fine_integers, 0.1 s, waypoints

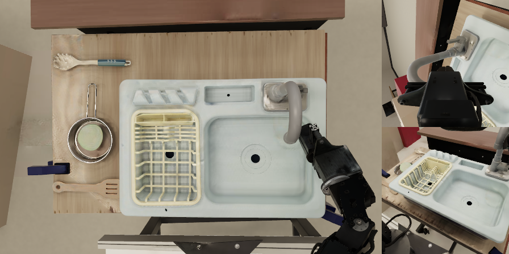R 316 -147 225, 71 21 -68, -64 -20 -74, 0. Camera 347 -15 788, -3 7 -100, -5 -100 -7
31552,-14710,22453,-19322,14275,-6348,0

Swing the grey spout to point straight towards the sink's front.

31422,-15567,21888,-19442,14109,-6267,0
